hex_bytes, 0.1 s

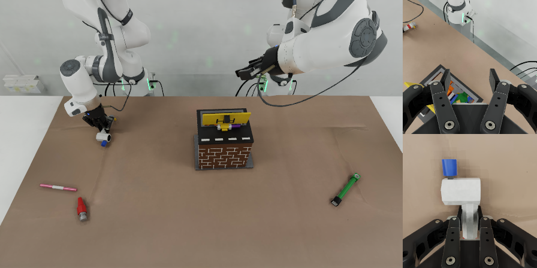R -431 852 664, 2 100 -2, -99 2 17, 25. L 140 469 610, -48 65 58, 74 -6 67, 60. Camera 876, 1 80 60, 100 -1 0

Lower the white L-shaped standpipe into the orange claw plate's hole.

8078017DC800800800FFE808802801804809801501
